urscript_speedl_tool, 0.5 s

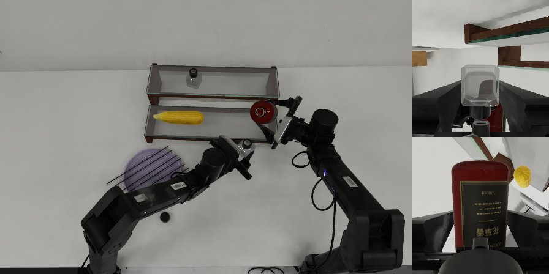R 164 703 460, -76 16 63, -43 60 -67, 69. L 114 789 379, 71 31 63, -66 0 75, 44. Camera 906, -2 88 47, 100 2 0

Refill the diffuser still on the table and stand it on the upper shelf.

speedl(in_tool([-0.010, 0.021, -0.002, 0.17, -0.01, -0.86]), a=5) # right
rq_move(173) # right
speedl(in_tool([0.000, 0.000, 0.001, 0.00, 0.00, 0.00]), a=5) # left
rq_move(255) # left
